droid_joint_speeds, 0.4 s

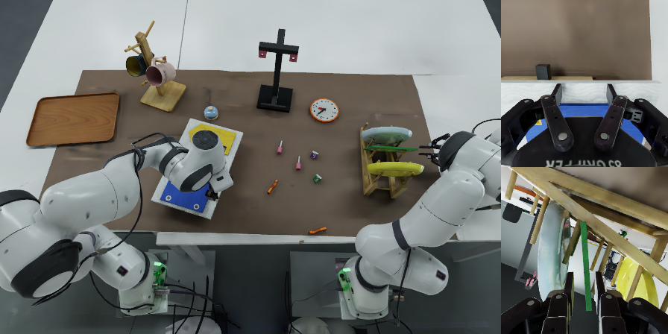R joints -33 34 -26 -102 56 63 6, 423 -642 113, 16 96 -22, -93 8 -35, 23. L joints -41 -21 -14 -152 -8 132 63, 265 126 88, -1 -1 -100, -96 28 0, 66. Camera -168 -4 1145, 44 1 -90, 2 -100 0

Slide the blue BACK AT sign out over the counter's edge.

[0.00, 0.00, 0.00, 0.00, 0.00, 0.00, 0.00, 0.75, 0.04, -0.06, 0.03, -0.06, 0.00, -0.01, 0.08, 0.25]
